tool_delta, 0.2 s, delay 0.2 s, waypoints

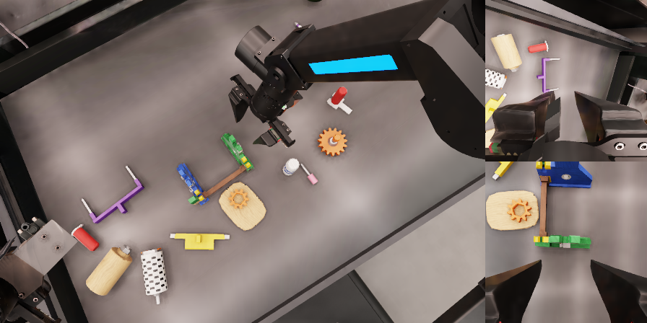R 6 630 192, -34 91 -23, -60 -2 80, 57. L -320 455 -50, -32 89 34, -59 -46 66, 26. Camera 767, -1 98 19, 100 1 0

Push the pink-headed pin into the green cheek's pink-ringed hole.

R487477494501492435473 L499500500499500500501
